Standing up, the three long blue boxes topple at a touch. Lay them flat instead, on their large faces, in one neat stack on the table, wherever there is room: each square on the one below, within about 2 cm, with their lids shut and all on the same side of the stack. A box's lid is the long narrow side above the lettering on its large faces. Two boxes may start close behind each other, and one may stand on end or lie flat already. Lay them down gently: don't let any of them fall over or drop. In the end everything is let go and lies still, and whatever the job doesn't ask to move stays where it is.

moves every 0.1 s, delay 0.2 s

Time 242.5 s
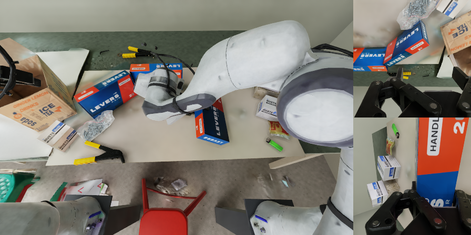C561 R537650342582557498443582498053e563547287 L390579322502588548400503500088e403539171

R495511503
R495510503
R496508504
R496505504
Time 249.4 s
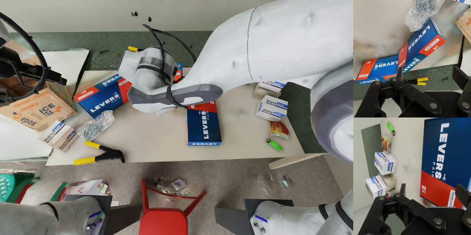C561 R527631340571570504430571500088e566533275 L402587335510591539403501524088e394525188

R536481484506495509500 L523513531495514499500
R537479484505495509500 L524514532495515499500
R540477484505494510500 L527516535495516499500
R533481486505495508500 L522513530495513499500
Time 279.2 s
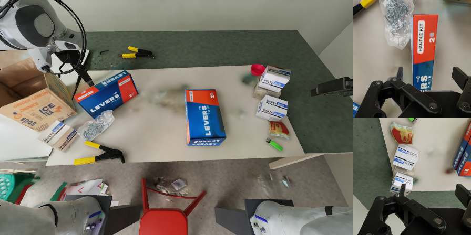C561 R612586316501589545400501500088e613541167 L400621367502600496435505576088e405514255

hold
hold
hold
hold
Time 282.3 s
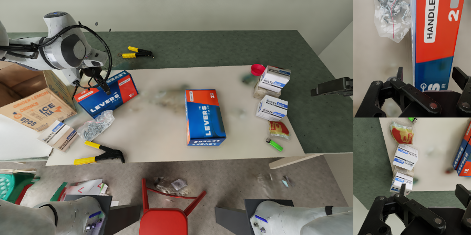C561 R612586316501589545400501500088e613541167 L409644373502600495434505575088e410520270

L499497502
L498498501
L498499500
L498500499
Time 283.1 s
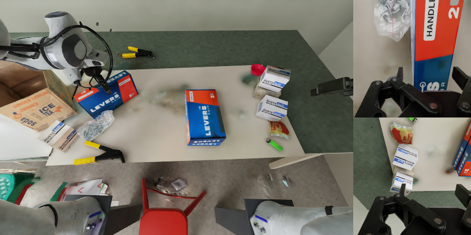C561 R612586316501589545400501500088e613541167 L409644374502600496434505575088e410520270

hold
L500500499500501500460
L499500500500501500460
L499500500500501500460
L499500500500501500460
L499500500500501500460
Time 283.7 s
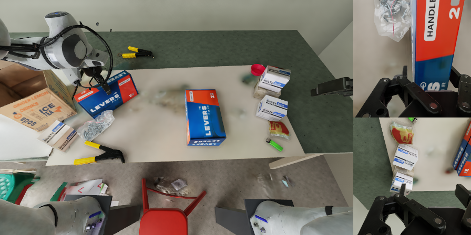C561 R612586316501589545400501500088e613541167 L409644373502600496434505575054e410520270

L500500500500501500460
L500500500500501500460
L500500500500501500460
hold
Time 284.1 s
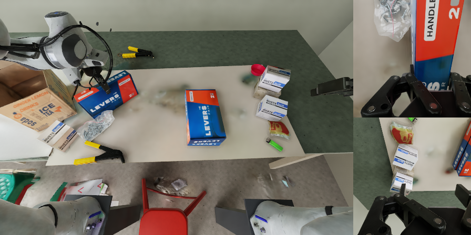C561 R612586316501589545400501500088e613541167 L409644373502600496434505575050e410520270

hold
hold
hold
hold
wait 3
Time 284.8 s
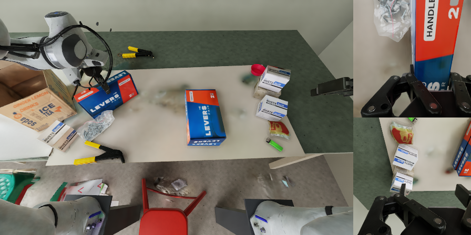C561 R612586316501589545400501500088e613541167 L409644373502600495435505576050e410520270

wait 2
L496486505
L492472511
L492450519
L492430528501498499490
L493435527502498500490
L505428526502497499490
L516425522501496499490
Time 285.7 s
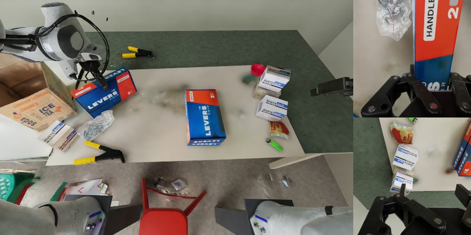C561 R612586316501589545400501500088e613541167 L408635377503600492435508576050e410520271

L535424516499494497490
L532438512500493497490
L544440509500491496490
L547450504499490495490
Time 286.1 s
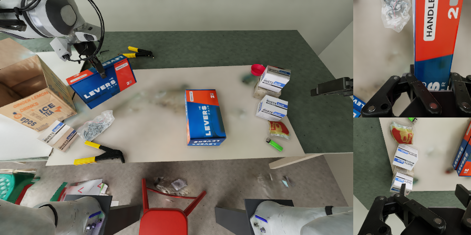C561 R612586316501589545400501500088e613541167 L414619382504599489434511575050e411520271

L550453500498489494490
L552456499498489493490
L539463501499490494490
L539466499499490494490
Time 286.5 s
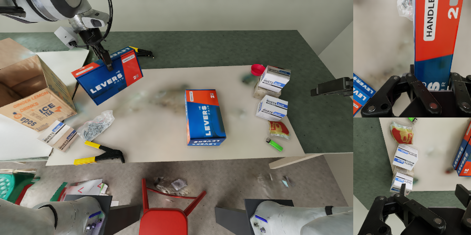C561 R612586316501589545400501500088e613541167 L426613380508599486431516571050e412520270

L541468498498489494490
L547467496497488493490
L539469498498490494490
L542470497498489493490
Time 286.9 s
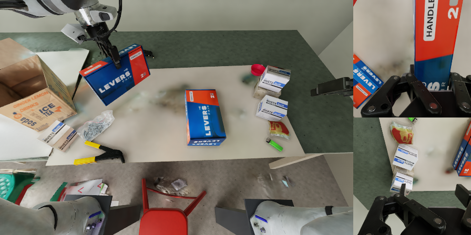C561 R612586316501589545400501500088e613541167 L437609378514597482427522565050e414520270

L544470495498488492490
L549470493497487491490
L540471494498489493490
L542471493498489493490
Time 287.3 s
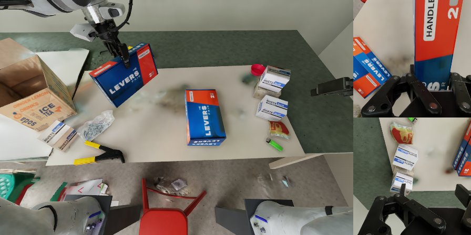C561 R612586316501589545400501500088e613541167 L447608376519596480425528560050e415520270

L544471491497488492490
L549471489496487490490
L540472491497489492490
L541473489497488491490
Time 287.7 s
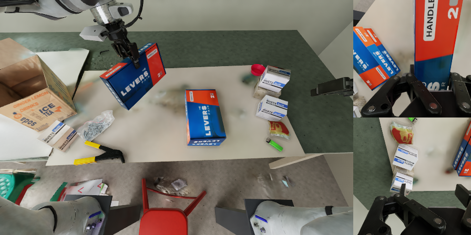C561 R612586316501589545400501500088e613541167 L460606372527594478422535553050e416520270

L543475487497487491490
L549475484496485489490
L540477487498488491490
L542477485498487490490
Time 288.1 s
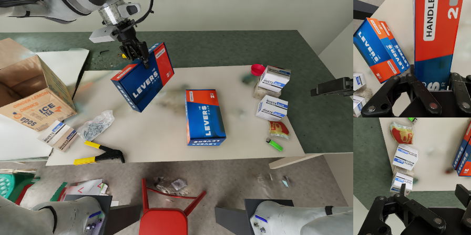C561 R612586316501589545400501500088e613541167 L469606369533591476421541546050e418520270

L543476484498486489490
L548475481497484488490
L538474483498487490490
L539474480498486490490
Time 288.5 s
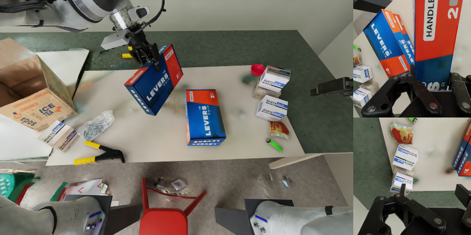C561 R612586316501589545400501500088e613541167 L480607366541588475421548539050e419520269

L540473478498485489490
L545473476498484487490
L536472479498486489490
L537473477498486489490
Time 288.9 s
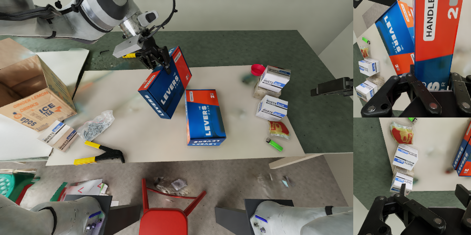C561 R612586316501589545400501500088e613541167 L492609362550583476422555531050e420520268

L538474477498485488490
L543474477498483486490
L534473480498485488490
L534475478498485488490
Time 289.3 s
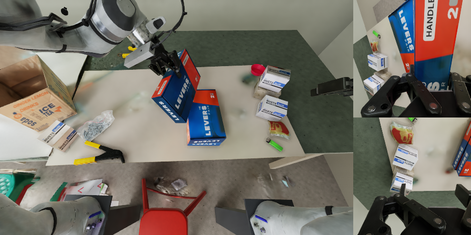C561 R612586316501589545400501500088e613541167 L503610357559578479425562523050e421519265

L535476478498485488490
L540478477498483486490
L531476480498487488490
L531480479499487488490
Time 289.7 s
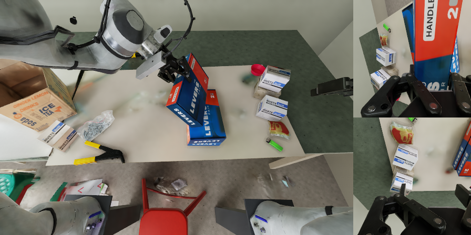C561 R612586316501589545400501500088e613541167 L515613351568571484430570512050e422518263

L529481481500488488490
L529482483501487487490
L527482484501488488490
L518478488501491491490
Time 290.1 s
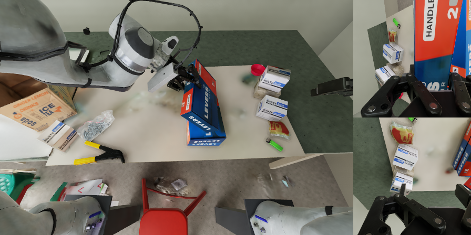C561 R612586316501589545400501500088e613541167 L524617346575565490435576505050e424518261

L512479493501493492490
L509480497501494493490
L508481500501494493490
L509482500501494493490
